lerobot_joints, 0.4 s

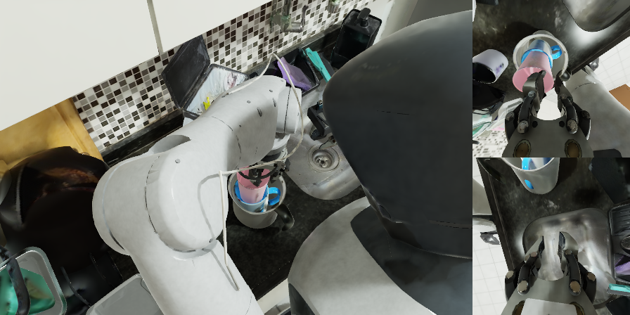R joints 28 -8 -25 -120 -7 -41 48, 338 -208 283, 10 56 -82, 99 -17 0, 27. L joints 124 87 -143 -100 -63 16 -55, 317 -22 338, -2 -4 -100, -71 -70 4, 16. Camera 22 272 1107, 42 -30 -86, -58 -81 0
{"right_j1.pos": 28.4, "right_j2.pos": -8.5, "right_j3.pos": -25.2, "right_j4.pos": -120.3, "right_j5.pos": -6.6, "right_j6.pos": -40.7, "right_j7.pos": 48.1, "right_grip.pos": 22, "left_j1.pos": 123.6, "left_j2.pos": 86.7, "left_j3.pos": -143.4, "left_j4.pos": -100.2, "left_j5.pos": -62.8, "left_j6.pos": 15.6, "left_j7.pos": -55.3, "left_grip.pos": 13}

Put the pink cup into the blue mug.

{"right_j1.pos": 28.4, "right_j2.pos": -8.5, "right_j3.pos": -25.2, "right_j4.pos": -120.3, "right_j5.pos": -6.6, "right_j6.pos": -40.7, "right_j7.pos": 48.1, "right_grip.pos": 22, "left_j1.pos": 129.4, "left_j2.pos": 89.4, "left_j3.pos": -140.7, "left_j4.pos": -100.8, "left_j5.pos": -61.3, "left_j6.pos": 16.4, "left_j7.pos": -49.0, "left_grip.pos": 0}
